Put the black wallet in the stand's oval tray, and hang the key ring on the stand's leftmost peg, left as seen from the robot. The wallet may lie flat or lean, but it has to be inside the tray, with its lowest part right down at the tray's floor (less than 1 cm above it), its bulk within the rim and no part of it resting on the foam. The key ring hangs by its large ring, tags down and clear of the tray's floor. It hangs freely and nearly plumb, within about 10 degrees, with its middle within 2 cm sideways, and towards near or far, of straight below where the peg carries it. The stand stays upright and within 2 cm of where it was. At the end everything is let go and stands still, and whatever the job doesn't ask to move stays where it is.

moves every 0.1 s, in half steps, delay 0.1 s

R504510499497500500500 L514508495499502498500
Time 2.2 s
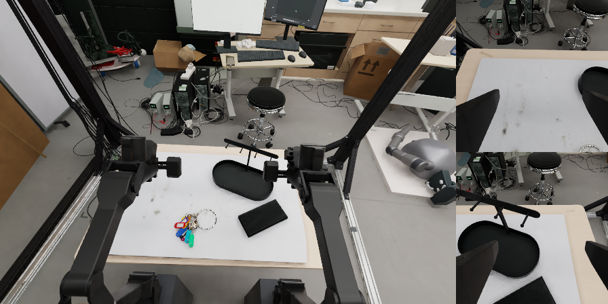C549 R552634354502561580600502496086 L443638358503563577600499497085

R506520498493498498500 L526518488496504495500
R512546496485494493485 L557538473491506487486
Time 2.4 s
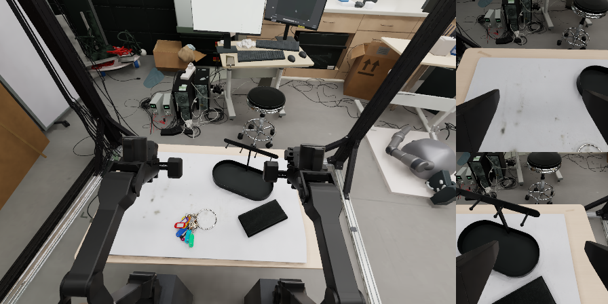C549 R553636354502562578600501496086 L446639357505564577600497495085

R518564494476490490485 L583552461486506481486
R523580491466484490476 L605566453478504474477
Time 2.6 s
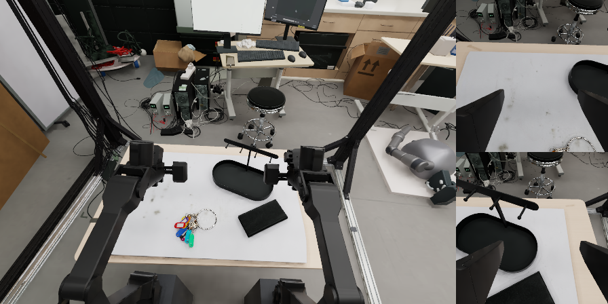C549 R555642353502568573600498499065 L454644353511567573599491493065

R523586491461480491487 L611570449473500470487
R523586491456474495470 L614572446468496474469
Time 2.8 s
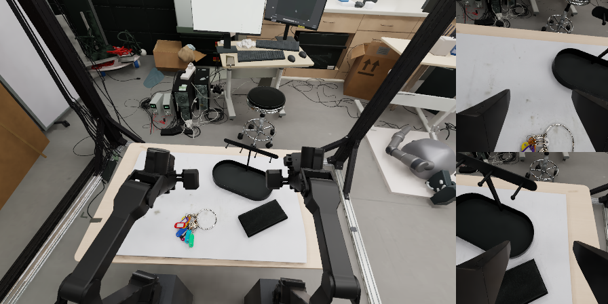C549 R557651352499577564600496507043 L465651348519572567598480494043

R523586488456472497489 L613570447465492476489
R522586489456468505470 L611570449466488480471
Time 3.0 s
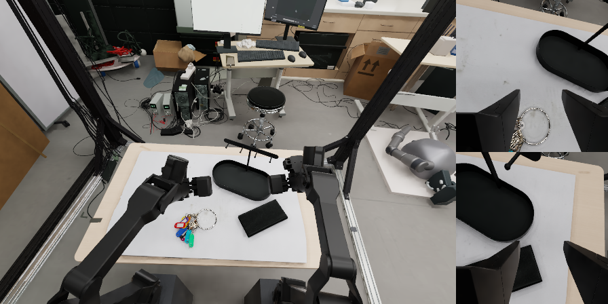C549 R559660351494586550599497517023 L477658343523578559596473499023

R520586490457468509490 L610574447465484483491
R519584491461468514477 L610578447469482488477
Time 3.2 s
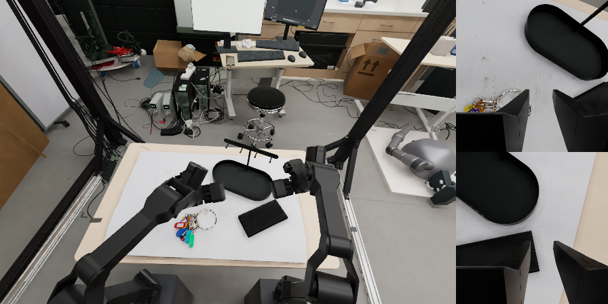C549 R562668350486592536596503528004 L488666337525583550594467508004

R517584493466470518500 L605582451471480491495
R517586493471476521500 L599588455476480495500
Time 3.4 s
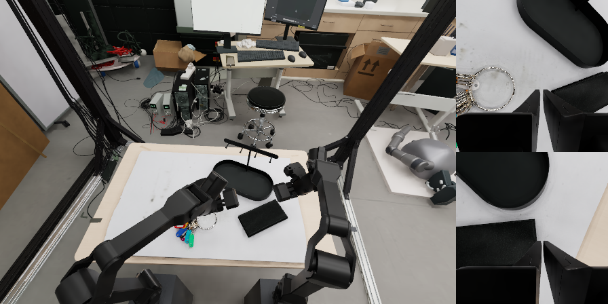C549 R563677349478595522592513537000 L499674332524587543592466518000

R514582492475478520500 L593592457480482497500
R509570496483484517500 L572582467487486499500
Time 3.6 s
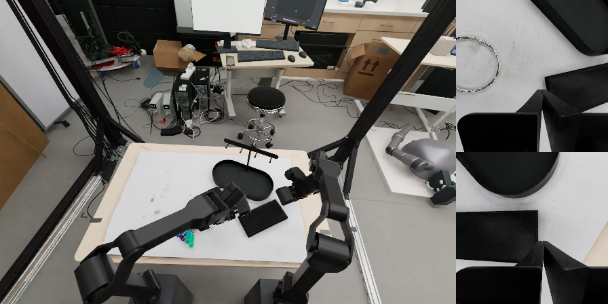C549 R565686348469594512588524541000 L508683327522590538591467526000

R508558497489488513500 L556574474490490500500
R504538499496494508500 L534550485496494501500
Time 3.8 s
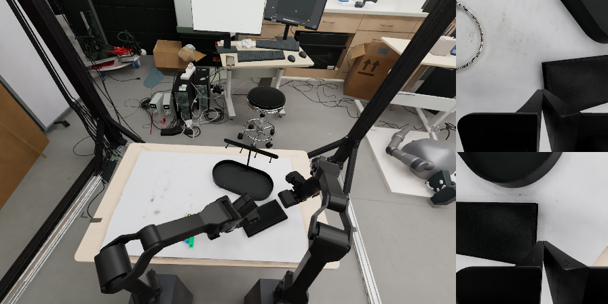C549 R566691348464593506585530544000 L514691325520591535590468530000

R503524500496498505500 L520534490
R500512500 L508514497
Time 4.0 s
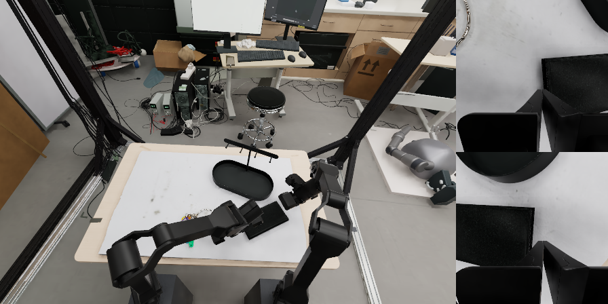C549 R566694348462593505584532545000 L516695323520592535590469532000

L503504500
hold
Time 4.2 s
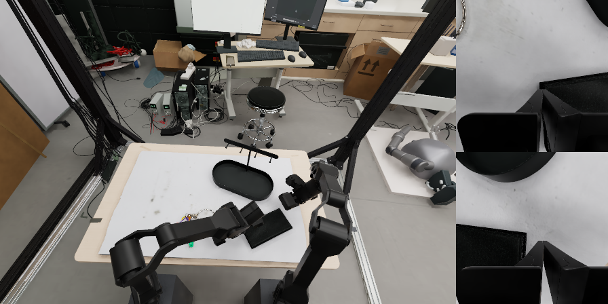C549 R566695348462592504584532544000 L516696323519592535590469531000

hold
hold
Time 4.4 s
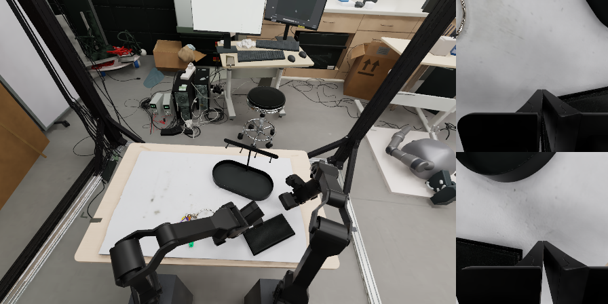C549 R566695348462592504584532544000 L516696323519592535590469531000

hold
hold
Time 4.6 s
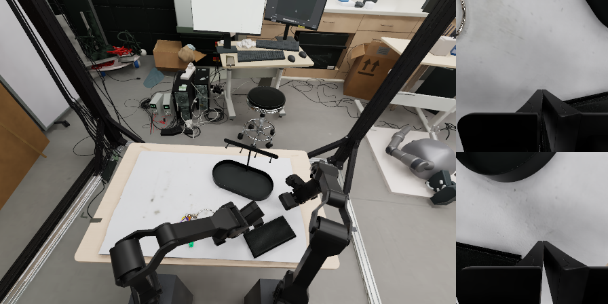C549 R566695348462592504584532544000 L516696323519592535590469531000

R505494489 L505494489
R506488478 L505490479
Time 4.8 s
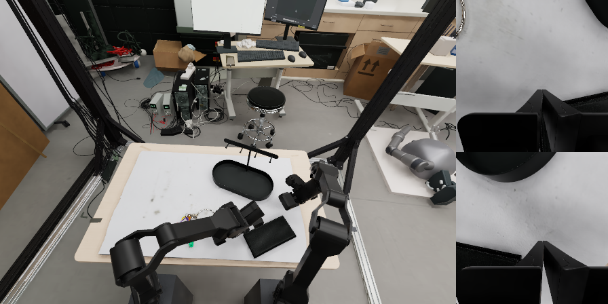C549 R566695347462592504583532545000 L516695323519592535590469532000

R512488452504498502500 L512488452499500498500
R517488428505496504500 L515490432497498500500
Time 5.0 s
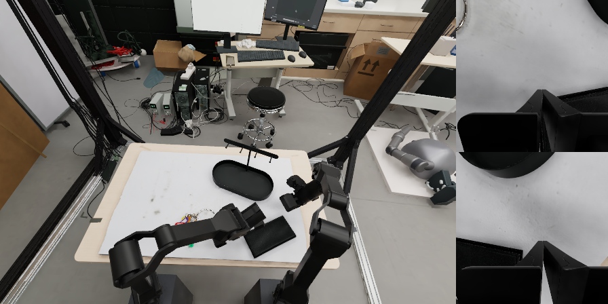C549 R567693343462592505583532545000 L517694319520592535590469532000

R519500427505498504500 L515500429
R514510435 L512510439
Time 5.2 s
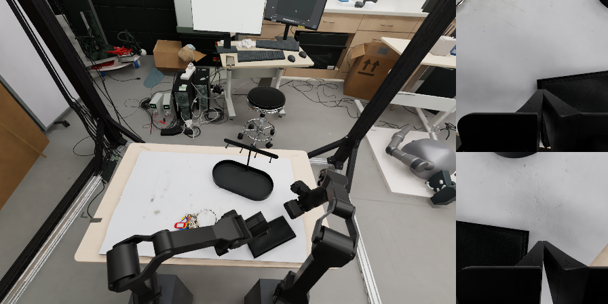C549 R569692336460592507582532547000 L519694311519592534589469533000

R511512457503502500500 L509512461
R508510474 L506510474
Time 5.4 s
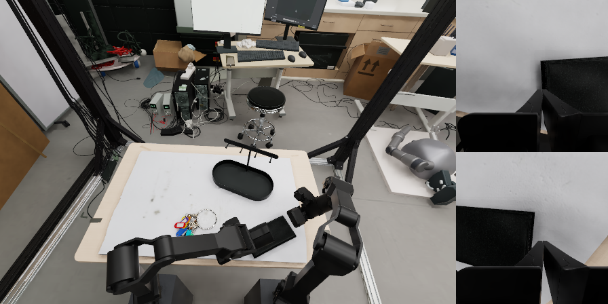C549 R570694330460591507582532547000 L520695306519592534590469532000

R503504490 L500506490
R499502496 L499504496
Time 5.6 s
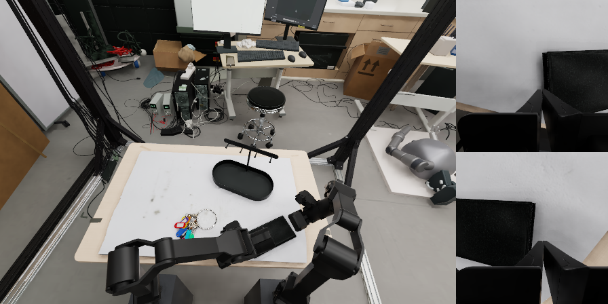C549 R571694329460591508583532546000 L520695305519592534590469532000

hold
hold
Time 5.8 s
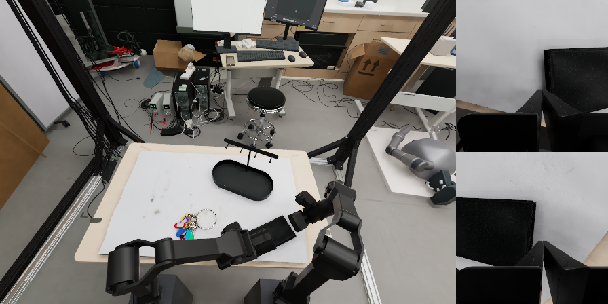C549 R570694329460591508583532546000 L520696305519592534589469532000

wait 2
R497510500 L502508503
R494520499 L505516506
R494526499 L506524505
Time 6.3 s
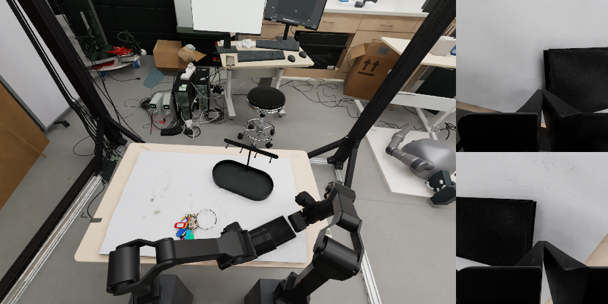C549 R570696329460591508582532547000 L521697306519592535589469533000

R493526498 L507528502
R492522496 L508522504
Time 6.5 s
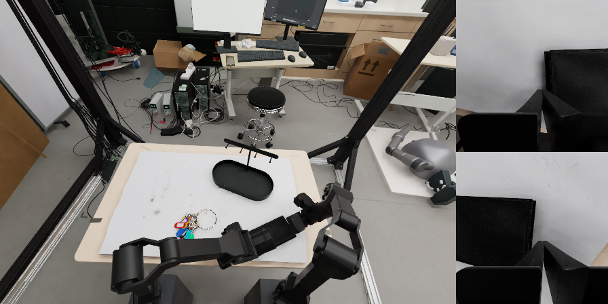C549 R569699329460591508582532547000 L521700306519592535589469533000

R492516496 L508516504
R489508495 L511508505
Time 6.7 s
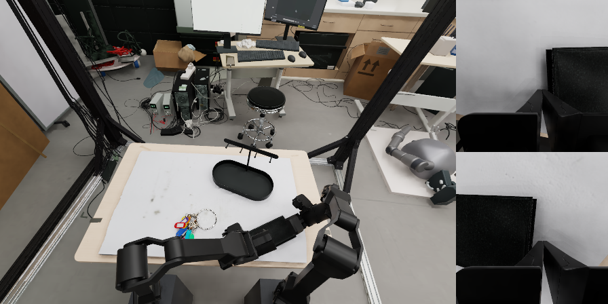C549 R569701328460591508582532547000 L522701306519592535589469533000

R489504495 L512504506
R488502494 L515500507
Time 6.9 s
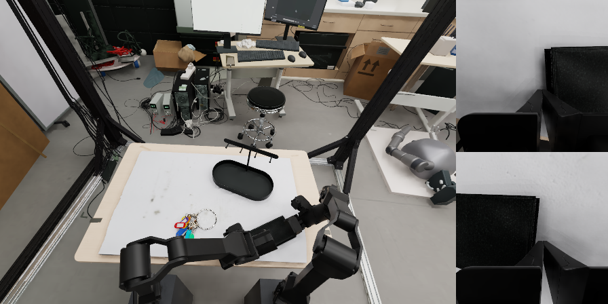C549 R567701328460591508582532547000 L523702307519592535589469533000

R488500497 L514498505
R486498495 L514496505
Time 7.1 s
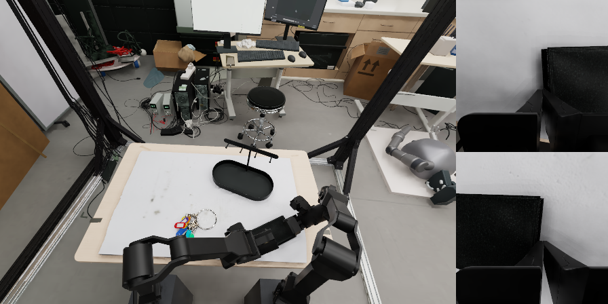C549 R567701328461592509583530547000 L524702307518592534590470533000

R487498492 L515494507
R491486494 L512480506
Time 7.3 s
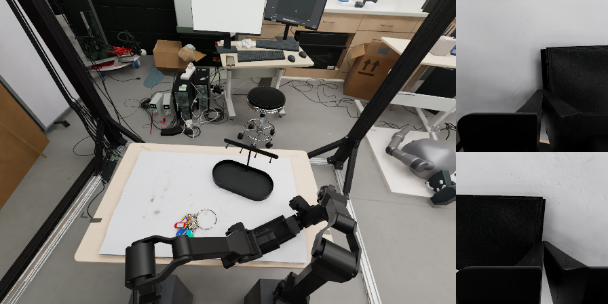C549 R567701328462592510583529547000 L524702307517593534590472533000

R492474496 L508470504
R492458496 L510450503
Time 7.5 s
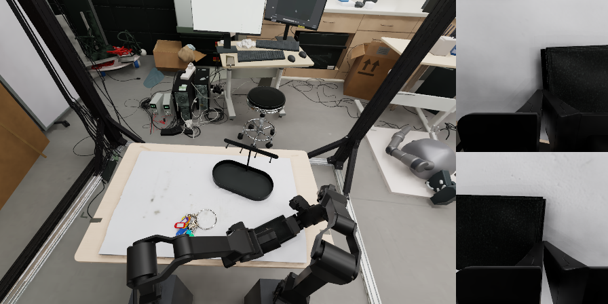C549 R567698328463592510584529547000 L524701308516593533590473533000

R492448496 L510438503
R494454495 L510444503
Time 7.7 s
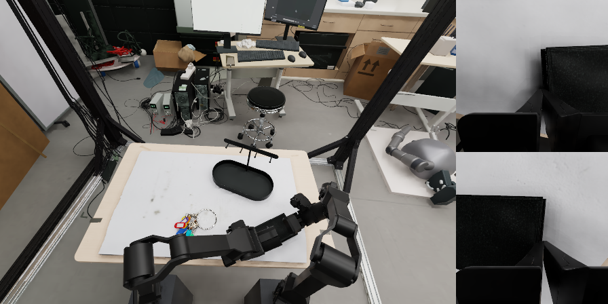C549 R567693328463592510584528547000 L524696308516593533590473533000

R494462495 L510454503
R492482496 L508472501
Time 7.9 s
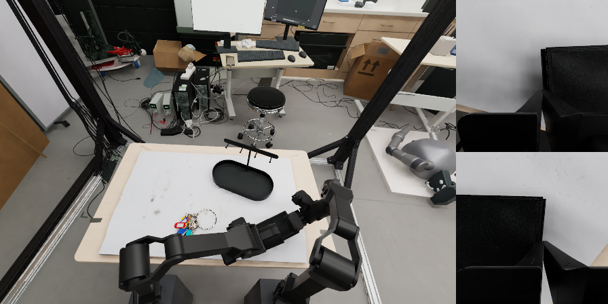C549 R567689328463592510584528547000 L524692308516593533590473533000

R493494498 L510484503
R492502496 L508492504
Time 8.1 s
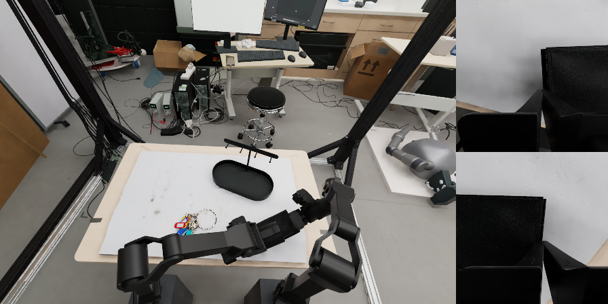C549 R567688328463592510584528547000 L524691307516593533590473533000

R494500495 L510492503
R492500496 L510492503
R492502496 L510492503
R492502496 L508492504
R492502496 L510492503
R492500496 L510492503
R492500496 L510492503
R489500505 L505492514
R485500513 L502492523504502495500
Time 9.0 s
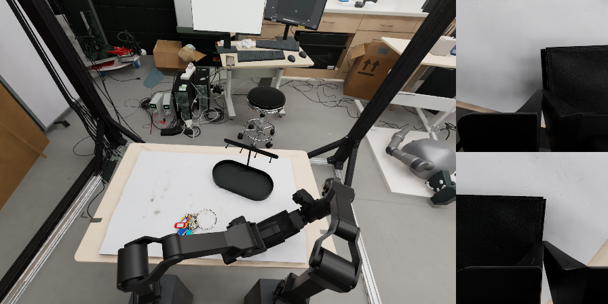C549 R566688328463592510584528547000 L524691308516593533590473533000

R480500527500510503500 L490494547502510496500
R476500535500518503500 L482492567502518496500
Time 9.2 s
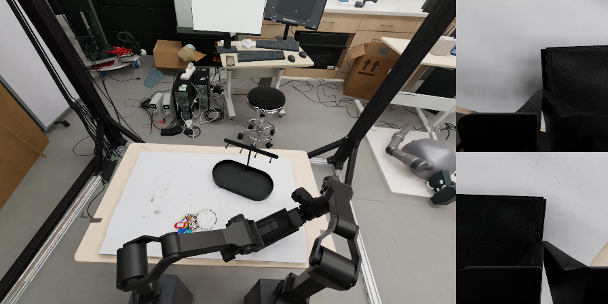C549 R565688331464592511585528545000 L522691311517593533591473531000

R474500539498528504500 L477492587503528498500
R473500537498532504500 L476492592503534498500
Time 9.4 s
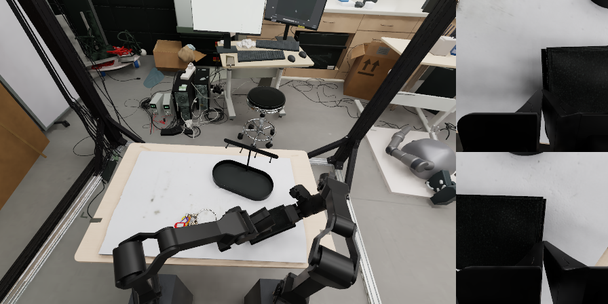C549 R564688335465592515589528537000 L519691320519593532593473524000

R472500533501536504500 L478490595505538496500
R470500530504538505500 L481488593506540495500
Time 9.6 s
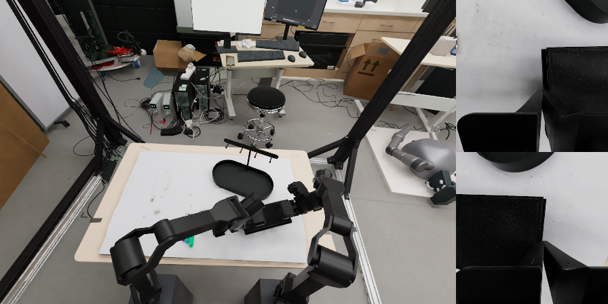C549 R562688339467592519593528525000 L515691330523593530596473511000

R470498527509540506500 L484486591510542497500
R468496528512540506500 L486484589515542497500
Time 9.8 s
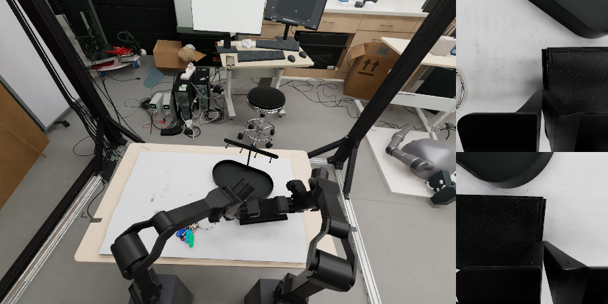C549 R560688342469591527595528513000 L512690339527592528596472498000

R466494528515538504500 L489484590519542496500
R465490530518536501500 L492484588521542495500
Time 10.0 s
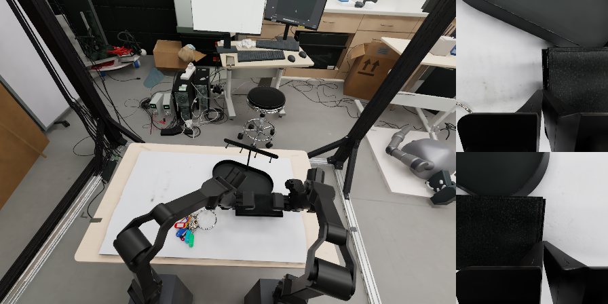C549 R557688345474590535596528500000 L510689349531590530595472484000

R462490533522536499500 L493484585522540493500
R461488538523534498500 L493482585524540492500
